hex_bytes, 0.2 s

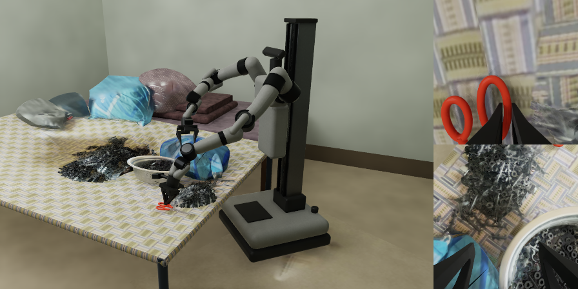R -145 654 1798, 7 83 -56, -98 -4 -17, 63. L -223 826 1511, -30 95 -2, 55 19 81, 8. Camera 850, 0 34 94, 100 0 0

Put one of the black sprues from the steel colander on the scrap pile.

8008008008008008004897FF7FB7FE800800800FFF
